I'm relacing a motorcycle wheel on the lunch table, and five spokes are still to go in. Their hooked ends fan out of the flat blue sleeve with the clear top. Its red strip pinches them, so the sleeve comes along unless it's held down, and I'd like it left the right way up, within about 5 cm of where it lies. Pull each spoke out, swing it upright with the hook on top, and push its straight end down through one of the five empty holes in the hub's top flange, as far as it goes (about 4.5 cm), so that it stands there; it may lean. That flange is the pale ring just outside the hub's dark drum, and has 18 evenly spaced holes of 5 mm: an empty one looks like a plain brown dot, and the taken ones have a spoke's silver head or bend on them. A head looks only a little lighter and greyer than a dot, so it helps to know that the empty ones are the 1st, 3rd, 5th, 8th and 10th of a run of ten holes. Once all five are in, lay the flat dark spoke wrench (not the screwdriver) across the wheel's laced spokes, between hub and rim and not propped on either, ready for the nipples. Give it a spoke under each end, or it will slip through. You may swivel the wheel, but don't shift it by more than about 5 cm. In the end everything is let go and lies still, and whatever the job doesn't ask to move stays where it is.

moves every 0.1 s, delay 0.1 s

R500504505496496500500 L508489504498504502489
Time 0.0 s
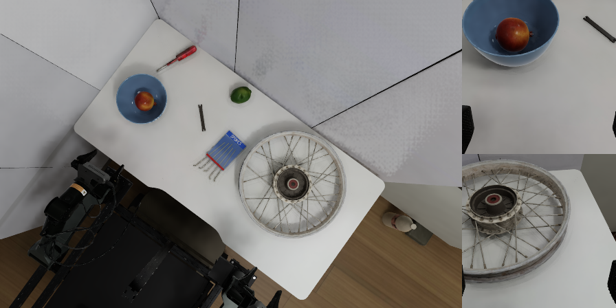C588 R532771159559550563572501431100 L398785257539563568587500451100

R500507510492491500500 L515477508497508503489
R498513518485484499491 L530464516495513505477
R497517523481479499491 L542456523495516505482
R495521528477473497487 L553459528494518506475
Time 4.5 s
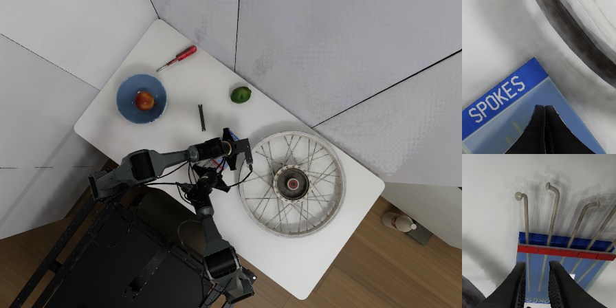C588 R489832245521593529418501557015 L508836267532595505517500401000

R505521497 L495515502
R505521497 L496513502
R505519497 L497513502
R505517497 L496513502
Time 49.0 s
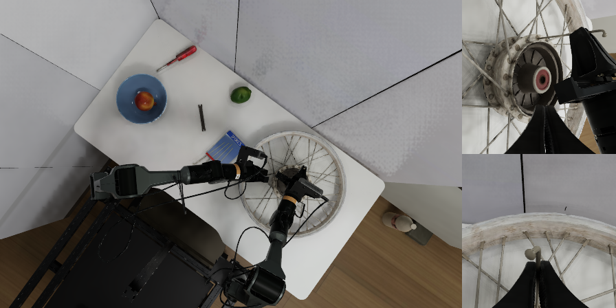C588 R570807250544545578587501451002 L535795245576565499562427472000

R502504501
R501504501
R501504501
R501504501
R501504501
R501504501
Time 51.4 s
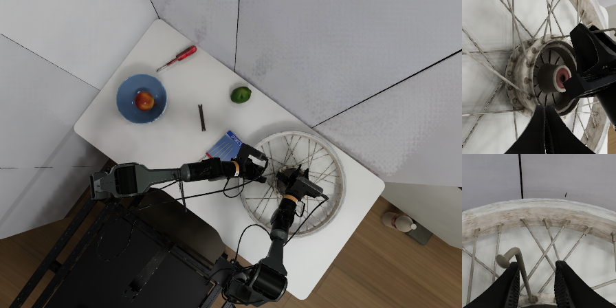C588 R570810249543548576587501451023 L530800249569572500562440449000

R472481469500496497500 L470540531525525520500
R461482466497491494500 L467540531524527521500
R449488479492482489500 L464540530522528522500
R441495492487474485500 L463538530521529522500
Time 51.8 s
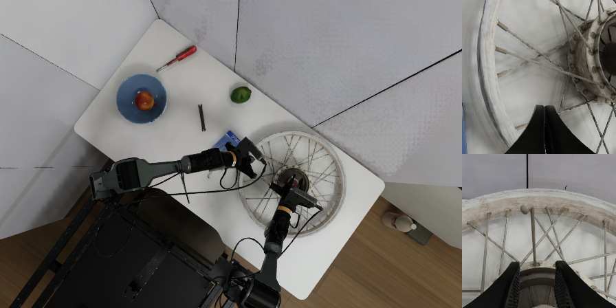C588 R560805239539549578590495457023 L521810259554584503552470420000

R438501500483469482500 L462538529518529521500
R438504501482467480500 L462540527516528521500
R442506499482466479500 L468546521511523517500
R444507498483466479500 L474551515507517514500
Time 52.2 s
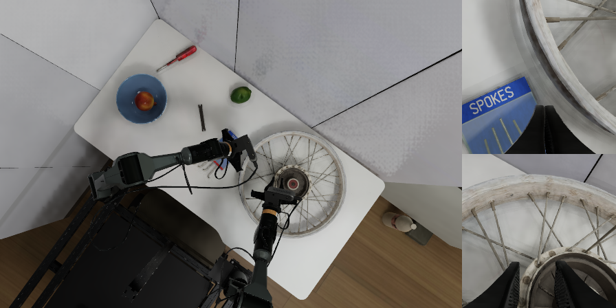C588 R541807239522559578596471494023 L510821268538592506528495404000

R448508497484466478500 L482552509504510509500
R450506497485466478500 L490549505502505505500
R454504499486465478495 L496537504
R457502500487465478495 L499527503
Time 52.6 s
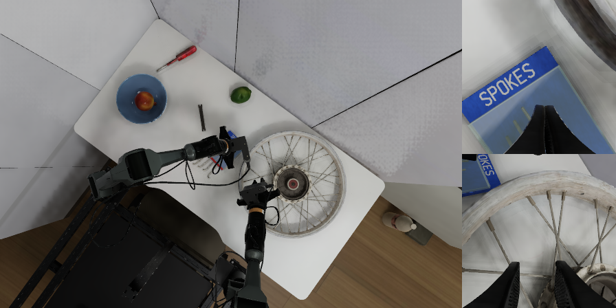C588 R525812237508571570581454537021 L505835269531595505519499402000

R460503500488466478500 L499521503
R462504500488466478500 L499519503
R464506501487466478500 L498519502
R465509501487465477500 L498520501
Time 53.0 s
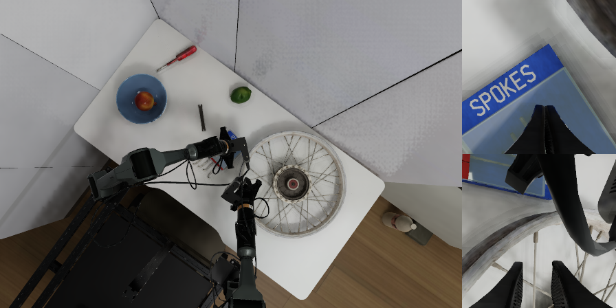C588 R513813237501580561547446570019 L506839269532594506518500402000

R467510502487466478500 L497517501
R468511502487467478500 L496517500
R471511504487467477500 L494517500498499503500
R472511506487466476500 L493517499498499503500
